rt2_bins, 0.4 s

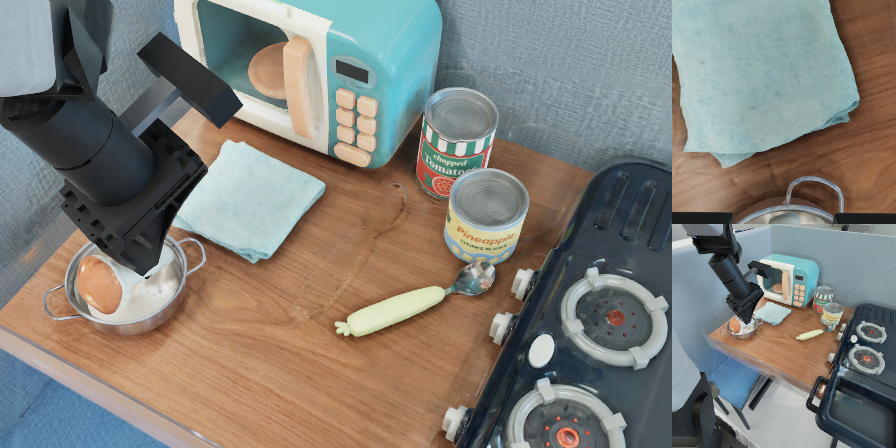R 292 143 31, 29 -19 -94, -33 -94 9, 11. Camera 44 -185 588, 52 29 -80, 49 -87 0

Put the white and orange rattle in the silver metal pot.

0 128 128 128 128 128 128 236
